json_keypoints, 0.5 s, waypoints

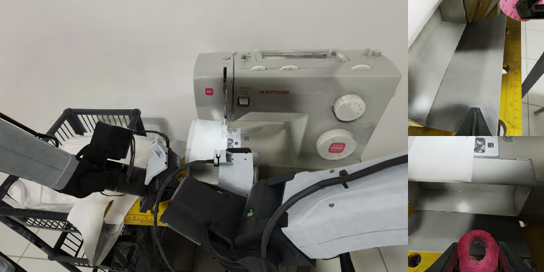R 219 -18 98, 82 5 -57, 7 -100 1, 33. L 248 85 51, 18 -84 -51, -98 -21 1, 0. Camera -63 -16 498, 74 11 -67, 10 -99 -6
{"right": {"points": [120.6, -24.2, 166.2, 217.3, 8.5, 97.9, 221.2, -44.2, 98.5]}, "left": {"points": [226.9, 186.1, 111.9, 238.5, 82.8, 51.2, 258.0, 87.0, 51.0]}}

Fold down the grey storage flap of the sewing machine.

{"right": {"points": [155.4, -20.7, 144.3, 252.7, 8.7, 75.9, 255.7, -40.2, 76.8]}, "left": {"points": [228.6, 188.9, 110.5, 245.4, 88.0, 47.0, 264.4, 93.9, 45.7]}}
